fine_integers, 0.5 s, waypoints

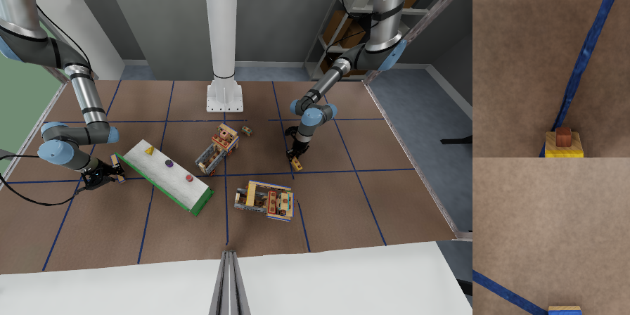R 597 -581 38, 0 0 -100, 50 -87 0, 46. L 520 407 30, 24 8 -97, -33 94 0, 46. Camera 857 1 809, -41 7 -91, 6 100 5
59695,-58060,3810,-30347,-8111,-34,4645,52005,40733,3031,-4835,28484,589,4586

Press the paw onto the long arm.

59801,-58059,1790,-30344,-8124,-50,4616,52251,40756,2424,-4817,28455,604,4630
